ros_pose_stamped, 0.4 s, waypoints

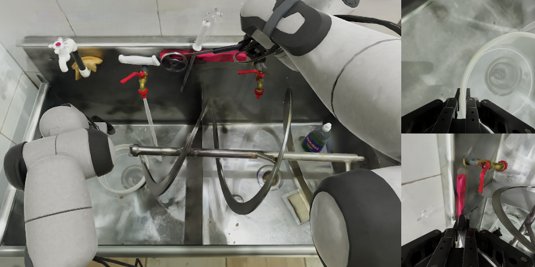R 677 -131 645, 43 38 -82, -87 -7 -49, 15. L 582 418 80, -6 -17 -98, -59 -79 17, 13. Camera 73 3 1250, 47 -1 -88, -1 -100 0
right_pose: {position: {x: 0.6772, y: -0.1306, z: 0.6446}, orientation: {x: -0.730, y: 0.615, z: -0.044, w: 0.295}}
right_gripper: {position: 0.0146}
left_pose: {position: {x: 0.5824, y: 0.4183, z: 0.0803}, orientation: {x: 0.945, y: -0.315, z: -0.004, w: 0.089}}
left_gripper: {position: 0.0126}

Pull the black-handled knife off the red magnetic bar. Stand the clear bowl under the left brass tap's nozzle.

right_pose: {position: {x: 0.6403, y: -0.0852, z: 0.6365}, orientation: {x: -0.758, y: 0.494, z: -0.075, w: 0.420}}
right_gripper: {position: 0.0000}
left_pose: {position: {x: 0.6132, y: 0.3609, z: 0.0790}, orientation: {x: 0.985, y: -0.132, z: 0.032, w: 0.105}}
left_gripper: {position: 0.0000}
